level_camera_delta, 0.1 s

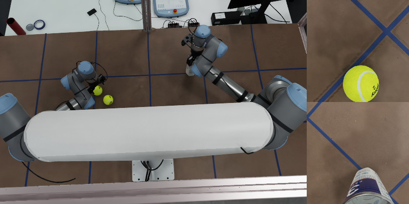R 242 1386 777, 0 100 0, 68 0 73, 75. L -398 1497 632, 0 100 0, 69 -1 73, 87. Camera 1587, -1 94 33, 100 2 0

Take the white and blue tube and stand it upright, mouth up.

R505519504500500500460 L498504500500500500501
